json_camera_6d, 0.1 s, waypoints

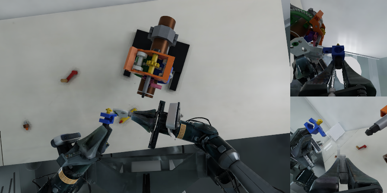R -28 62 466, -96 -27 7, 26 -73 63, 12. L -105 88 375, 63 -77 -11, -31 -12 -94, 16. Camera 696, -1 -2 -100
{"right": {"position": [-0.028, 0.062, 0.466], "rotation": [0.120, -0.625, -0.772, 0.258, -0.731, 0.632], "gripper": 0.012}, "left": {"position": [-0.105, 0.088, 0.375], "rotation": [-0.710, -0.630, 0.315, -0.314, -0.118, -0.942], "gripper": 0.016}}

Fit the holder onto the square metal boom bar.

{"right": {"position": [-0.028, 0.067, 0.473], "rotation": [0.101, -0.628, -0.771, 0.262, -0.731, 0.630], "gripper": 0.000}, "left": {"position": [-0.100, 0.094, 0.388], "rotation": [-0.723, -0.547, 0.422, -0.239, -0.376, -0.895], "gripper": 0.000}}
